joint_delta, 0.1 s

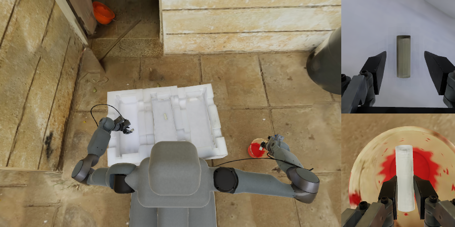R joints -149 6 67 79 111 -26 4, 253 -685 168, 23 -11 -97, -50 -86 -2, 19. L joints 56 -37 -6 -79 -2 29 58, 393 357 106, 13 -34 -93, -80 -59 10, 47. Camera -15 10 1568, 36 1 -93, 1 -100 0

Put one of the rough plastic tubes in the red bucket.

R409371408440624629444481 L491487509518508492496499
